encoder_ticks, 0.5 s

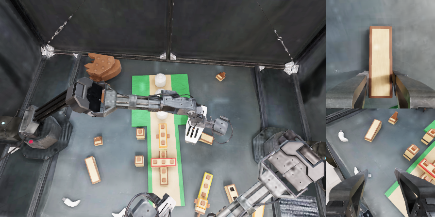R joints 42 35 -16 -59 68 99, -230 56 127, 48 66 -58, 81 -58 0, 47. L joints 7 50 -39 -4 66 21, 46 -140 25, -6 -22 -97, -97 26 1, 30. Camera -260 -17 867, 44 2 -90, 8 -100 1
2526,2448,1863,1371,2823,3171,47,2123,2618,1603,1999,2800,2291,30

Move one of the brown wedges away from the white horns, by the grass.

2526,2448,1863,1371,2823,3171,48,2129,2610,1615,1998,2781,2294,0
